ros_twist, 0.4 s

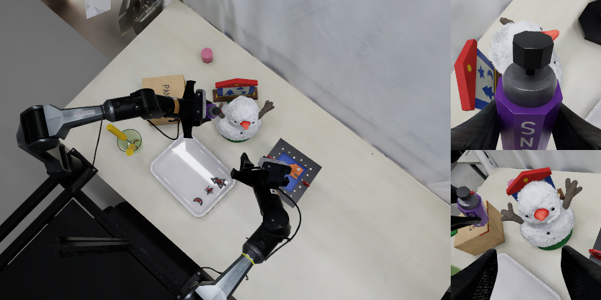R 385 -157 286, 47 68 -56, 55 -72 -42, 55. L 414 51 232, 57 -36 -74, -75 -60 -29, 42. Camera 170 -243 1273, 18 16 -97, 67 -74 0

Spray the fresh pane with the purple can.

right_twist: {linear: {x: 0.000, y: 0.000, z: 0.000}, angular: {x: 0.00, y: 0.00, z: 0.00}}
right_gripper: {position: 0.055}
left_twist: {linear: {x: -0.030, y: -0.104, z: -0.034}, angular: {x: -0.13, y: 0.20, z: -0.26}}
left_gripper: {position: 0.031}
